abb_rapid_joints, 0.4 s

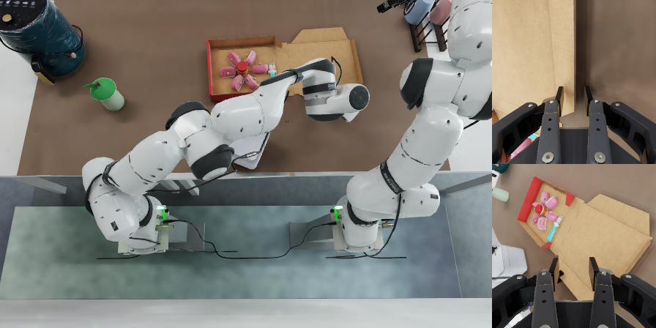R joints -9 25 -17 -76 47 78 -57, 626 -450 267, -6 71 -70, 51 -58 -63, 39. L joints -67 53 -3 -62 33 116 4, 417 -274 25, 45 11 -89, -89 -6 -46, 31. Camera -156 16 1131, 27 0 -96, -1 -100 0
T_ROB_R: MoveAbsJ [-9.0,25.0,-16.8,-76.5,47.0,78.0,-56.9], vmax, fine, tool0;
T_ROB_R: g_MoveTo 38.8;
T_ROB_L: MoveAbsJ [-67.4,52.5,-2.8,-61.8,33.2,116.3,3.7], vmax, fine, tool0;
T_ROB_L: g_MoveTo 30.9;

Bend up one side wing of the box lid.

T_ROB_R: g_MoveTo 39.0;
T_ROB_L: MoveAbsJ [-65.4,53.4,-3.5,-57.5,31.8,114.3,7.1], vmax, fine, tool0;
T_ROB_L: g_MoveTo 0.0;
